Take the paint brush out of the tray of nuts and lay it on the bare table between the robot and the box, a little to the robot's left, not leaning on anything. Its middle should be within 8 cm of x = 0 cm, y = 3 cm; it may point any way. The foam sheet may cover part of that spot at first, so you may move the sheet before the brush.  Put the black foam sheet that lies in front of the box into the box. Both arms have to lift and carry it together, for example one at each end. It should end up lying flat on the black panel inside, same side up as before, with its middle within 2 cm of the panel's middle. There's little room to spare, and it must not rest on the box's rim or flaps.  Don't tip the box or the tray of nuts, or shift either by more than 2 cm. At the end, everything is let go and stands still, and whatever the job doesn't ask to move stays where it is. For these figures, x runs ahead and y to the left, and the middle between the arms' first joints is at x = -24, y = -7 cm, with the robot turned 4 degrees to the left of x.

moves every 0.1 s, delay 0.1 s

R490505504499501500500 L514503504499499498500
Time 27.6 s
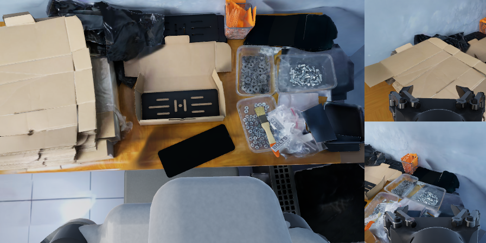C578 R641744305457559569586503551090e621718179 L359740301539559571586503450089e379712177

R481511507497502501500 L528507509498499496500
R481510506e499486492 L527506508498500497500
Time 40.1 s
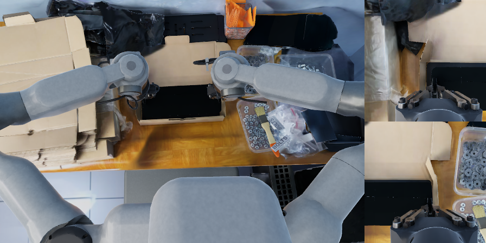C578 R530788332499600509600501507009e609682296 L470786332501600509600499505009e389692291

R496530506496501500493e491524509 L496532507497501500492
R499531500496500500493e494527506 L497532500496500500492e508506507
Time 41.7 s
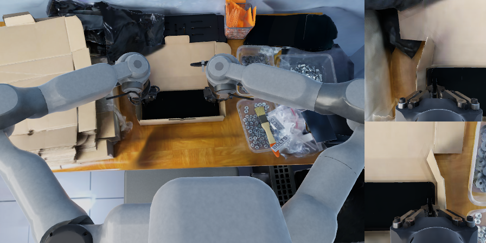C578 R530809333500600500600500506009e605700299 L469808333501600500600499505009e395698295

hold
hold
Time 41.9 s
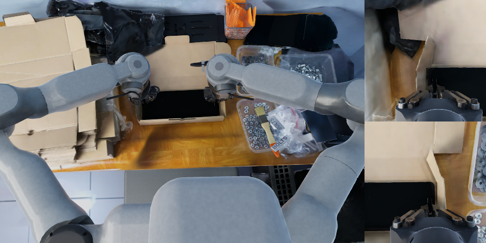C578 R530809333500600500600500506009e605700299 L469808333501600500600499505009e395698295

hold
hold
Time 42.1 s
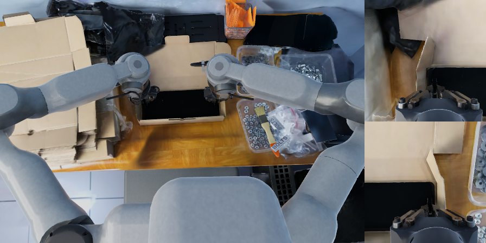C578 R530809333500600500600500506009e605700299 L469808333501600500600499505009e395698295

hold
hold
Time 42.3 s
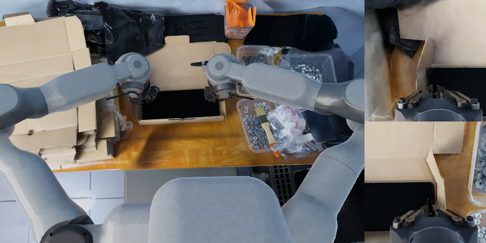C578 R530809333500600500600500506009e605700299 L469808333501600500600499505009e395698295

hold
hold
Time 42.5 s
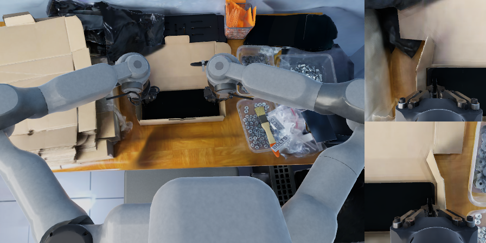C578 R530809333500600500600500506009e605700299 L469808333501600500600499505009e395698295

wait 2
R499499500500500500514 L500499500499500500514
R498498500500500500507 L501498500499500500506
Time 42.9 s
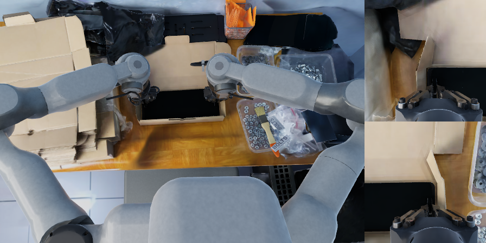C578 R530809333500600500600500506010e605700299 L469808333501600499600499505010e395698295

R498480500503500501506 L502484501503500501500
R498461500506501501500 L503471501505500501500
